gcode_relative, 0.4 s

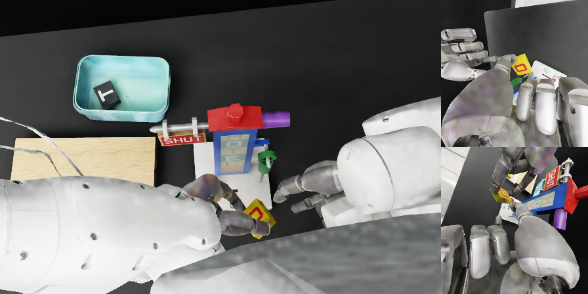R 311 -64 189, -2 80 -60, 29 58 76, 33, tips -47 -75 198, -46 -119 199, -24 -79 96, -4 -83 91, 16 -88 80. L 298 -8 170, -31 -60 -74, 64 44 -63, 45, tips -48 68 199, -48 124 199, -25 76 99, -5 79 94, 14 82 84. Camera 191 54 871, 31 -5 -95, -17 -99 0

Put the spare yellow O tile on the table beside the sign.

T1 G91 G1 X-2.1 Y1.7 Z0.9 A0.2 B0.5 C0.3 S34.0
T2 G91 G1 X-0.1 Y0.0 Z-0.1 A0.0 B0.0 C0.0 S39.3
